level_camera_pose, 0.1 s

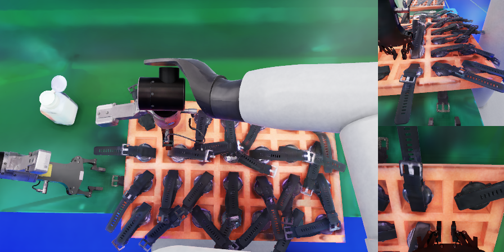R -100 815 234, -8 100 0, 2 0 100, 16. L -277 835 132, 81 58 -6, -7 -1 -100, 39. Camera 866, -6 95 30, 100 6 0
R475704309492600500502500600016 L431709283581558494493499400039

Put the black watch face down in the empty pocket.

R475704309492600500502500600000 L432709283581558494493499400040
